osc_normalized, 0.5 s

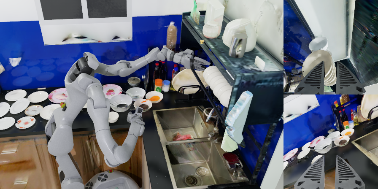R 301 80 228, 22 88 -43, 84 -40 -38, 35. L 762 -103 628, 55 -84 0, -24 -16 96, 40. Camera -217 -1385 1468, 31 77 -56, 93 -37 0

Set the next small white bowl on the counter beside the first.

[0.000, 0.000, 0.000, 0.000, 0.000, 0.000, 0.40, 0.069, -0.130, 0.004, -0.017, -0.009, -0.003, 0.30]
